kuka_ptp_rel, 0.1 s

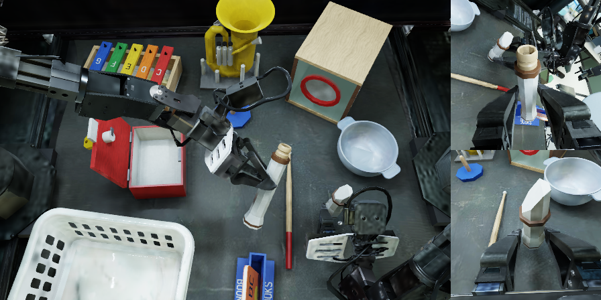R joints 42 26 25 -42 89 156, -63 -185 56, 88 3 -47, 1 -100 -5, 31. L joints 4 7 25 -91 24 57, -57 -50 186, -38 -80 -46, -75 -3 66, 24. Camera -296 21 770, 45 -1 -89, -2 -100 -1

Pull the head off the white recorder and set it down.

R: PTP_REL {A1 0.04, A2 0.30, A3 -0.01, A4 -0.02, A5 -0.24, A6 0.18}
R: GRIP(0.0)
L: GRIP(0.0)
